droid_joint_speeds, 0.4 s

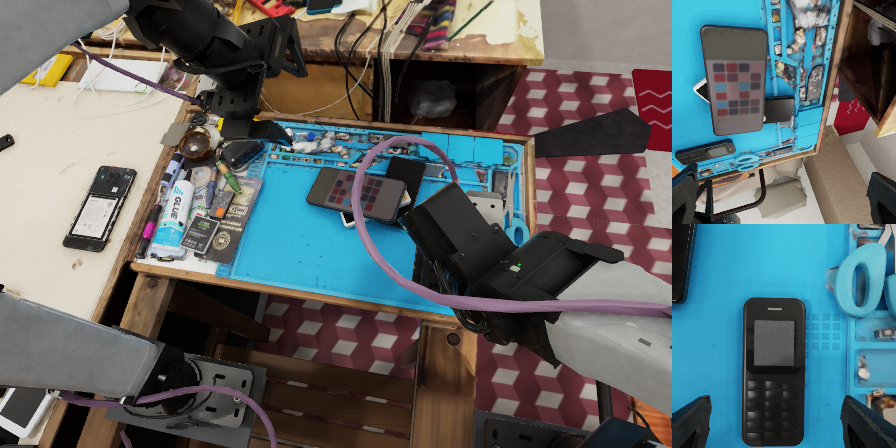R joints 46 79 37 -31 18 43, 218 -101 64, 41 -2 -91, 0 -100 2, 68. L joints -8 95 84 -62 22 -96, 349 138 204, 22 -41 -89, 97 -4 26, 88. Camera 51 -2 560, 37 14 -92, 17 -98 -8

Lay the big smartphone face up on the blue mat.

[-0.39, -0.02, 0.32, -0.36, -0.10, -0.50, 0.23, -0.25, 0.19, 0.01, 0.01, -0.14, -0.08, 0.00]
